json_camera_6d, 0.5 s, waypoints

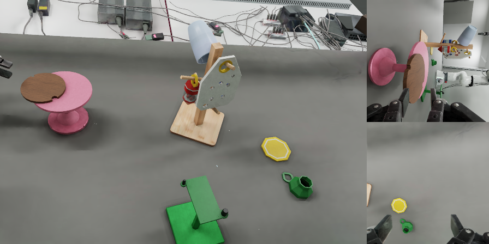R 593 -298 800, -20 64 74, 98 13 15, 85. L -492 -147 831, 91 34 23, 40 -61 -68, 33. Camera 787, 14 -64 -75
{"right": {"position": [0.593, -0.298, 0.800], "rotation": [0.003, -0.760, 0.650, 0.979, 0.133, 0.151], "gripper": 0.085}, "left": {"position": [-0.492, -0.147, 0.831], "rotation": [0.095, -0.713, 0.695, 0.401, -0.612, -0.682], "gripper": 0.033}}

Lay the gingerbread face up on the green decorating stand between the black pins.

{"right": {"position": [0.593, -0.298, 0.800], "rotation": [0.003, -0.760, 0.650, 0.979, 0.133, 0.151], "gripper": 0.085}, "left": {"position": [-0.492, -0.117, 0.868], "rotation": [0.149, -0.736, 0.661, 0.138, -0.646, -0.751], "gripper": 0.034}}
